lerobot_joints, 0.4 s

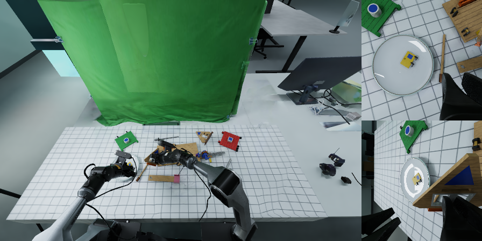R joints 46 116 -80 47 18 3, 324 127 109, 23 69 -69, 11 -72 -69, 9. L joints -6 63 -38 -8 40 17, 257 242 140, 46 -16 -87, -32 -95 1, 23. Camera -58 -43 899, 65 2 -76, 2 -100 -1
{"right_j1.pos": 45.7, "right_j2.pos": 115.7, "right_j3.pos": -79.5, "right_j4.pos": 47.3, "right_j5.pos": 17.5, "right_j6.pos": 3.1, "right_grip.pos": 9, "left_j1.pos": -5.8, "left_j2.pos": 63.5, "left_j3.pos": -37.8, "left_j4.pos": -8.1, "left_j5.pos": 39.5, "left_j6.pos": 17.1, "left_grip.pos": 23}

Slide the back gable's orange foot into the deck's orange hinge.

{"right_j1.pos": 49.4, "right_j2.pos": 120.9, "right_j3.pos": -85.7, "right_j4.pos": 53.0, "right_j5.pos": -1.2, "right_j6.pos": -12.5, "right_grip.pos": 0, "left_j1.pos": -5.8, "left_j2.pos": 63.5, "left_j3.pos": -37.8, "left_j4.pos": -8.1, "left_j5.pos": 39.5, "left_j6.pos": 17.1, "left_grip.pos": 24}
